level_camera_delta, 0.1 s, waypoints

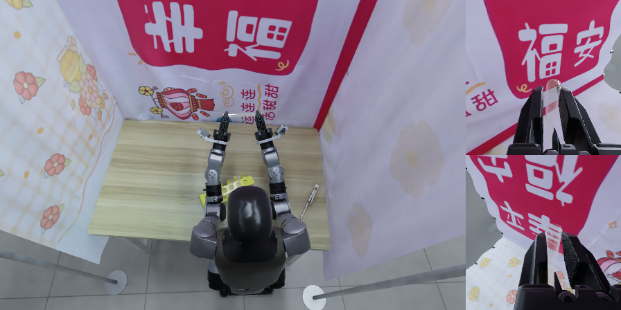R 83 789 627, -29 -50 82, -1 86 52, 15. L -34 789 625, 22 -50 84, 1 -86 -51, 13. Camera 1137, -1 87 50, 100 1 0

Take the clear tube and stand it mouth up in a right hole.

R499500500500500500492 L500500500499501500517
